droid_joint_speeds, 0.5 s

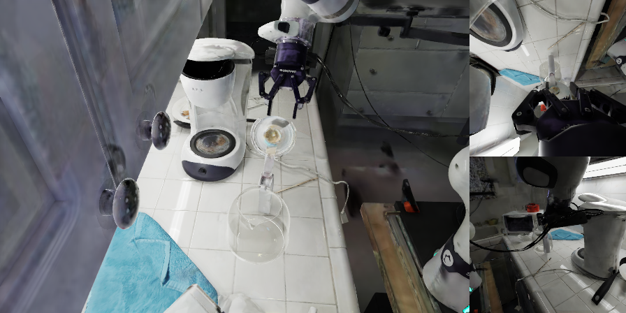R joints 59 -19 -99 -110 18 94 -117, 426 -246 229, 14 65 -74, -97 24 2, 58. Camera 516 431 681, 3 -75 -66, -100 -3 0

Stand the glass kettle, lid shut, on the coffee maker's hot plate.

[0.00, -0.01, 0.01, 0.00, -0.01, 0.01, 0.01, 0.35]
